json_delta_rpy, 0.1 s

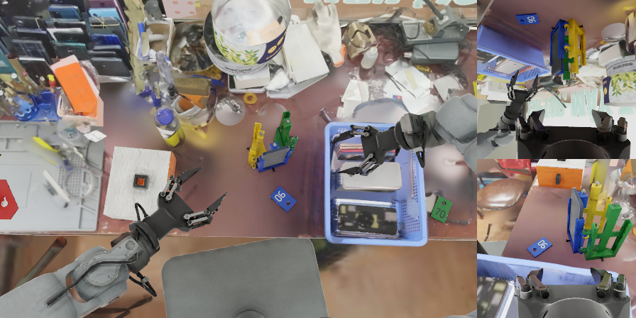R 413 -280 127, 4 68 -73, 100 -5 0, 78. L 372 33 287, 52 -77 -37, 83 56 0, 76. Camera 177 11 1228, 24 -4 -97, -18 -98 0

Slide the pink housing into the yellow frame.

{"right": {"position": {"x": -8.3, "y": -4.2, "z": 1.8}, "rotation": {"roll": 0.0, "pitch": -0.3, "yaw": -0.6}}, "left": {"position": {"x": -0.4, "y": -0.7, "z": 1.1}}}
